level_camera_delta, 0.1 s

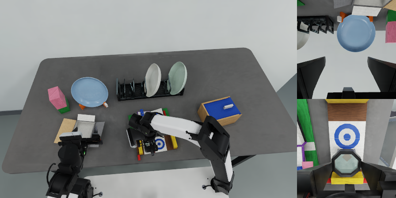R 2 837 291, 1 100 -1, 17 -1 -99, 58. L -273 693 302, -3 35 94, -100 0 -3, 79. Camera 878, 0 83 55, 100 1 0

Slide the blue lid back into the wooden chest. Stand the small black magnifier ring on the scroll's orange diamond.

R500501499499500501518 L500500500500500500501
